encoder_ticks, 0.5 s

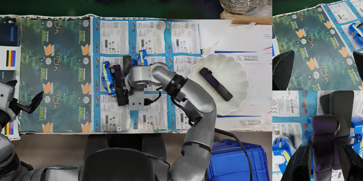R joints -71 -30 63 15 -27 -40 72, 254 -16 69, -3 15 -99, -7 99 15, 34. L joints 2 51 53 -40 -8 82 -74, 228 279 198, 73 -33 -60, -37 -93 6, 80. Camera 143 3 872, 12 -5 -99, 0 -100 5
1245,1706,2769,2220,1738,1597,2868,34,2071,2630,2646,1596,1955,2985,1205,80

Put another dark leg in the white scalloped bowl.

1088,1576,2732,1977,2010,1940,3028,0,2071,2630,2646,1596,1955,2985,1205,80
